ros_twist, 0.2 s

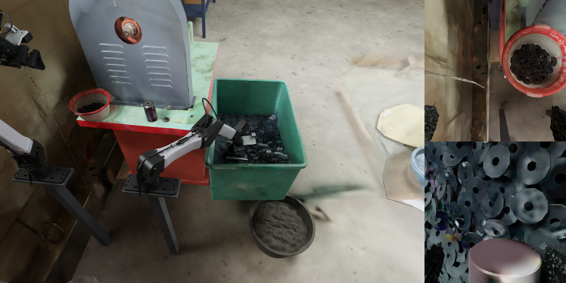R 497 -573 150, 45 -27 -85, -89 -23 -40, 84. L 275 267 759, 49 2 -87, 1 -100 -2, 94. Camera -460 -504 1258, 66 7 -75, 11 -99 0

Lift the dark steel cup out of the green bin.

right_twist: {linear: {x: 0.002, y: -0.003, z: -0.008}, angular: {x: 0.01, y: -0.03, z: 0.00}}
right_gripper: {position: 0.084}
left_twist: {linear: {x: 0.000, y: 0.000, z: 0.000}, angular: {x: 0.00, y: 0.00, z: 0.00}}
left_gripper: {position: 0.094}
